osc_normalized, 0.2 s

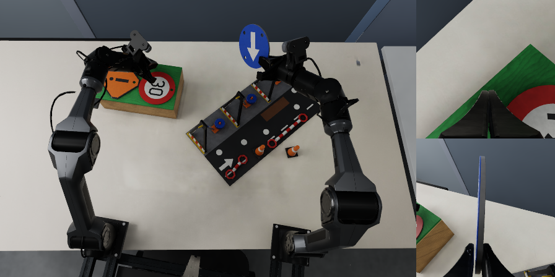R 507 -167 278, 66 60 -45, 51 -80 -31, 5. L 569 182 131, 44 -51 -74, -75 -66 1, 0. Camera 43 -14 970, 30 0 -95, 4 -100 1

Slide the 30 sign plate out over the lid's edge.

[0.008, -0.076, -0.112, -0.028, 0.031, 0.047, 1.00, 0.000, 0.000, 0.000, 0.000, 0.000, 0.000, 1.00]
